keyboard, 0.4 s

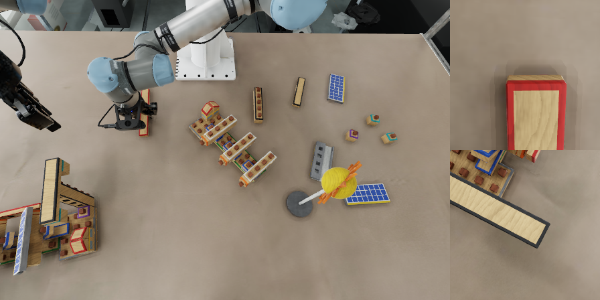R -363 397 254, 1 100 1, -68 0 73, 43. L -276 677 461, -4 97 26, -99 0 -13, 50. Camera 697, 5 90 43, 100 -5 0

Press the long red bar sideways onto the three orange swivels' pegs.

R> x1 L> x1
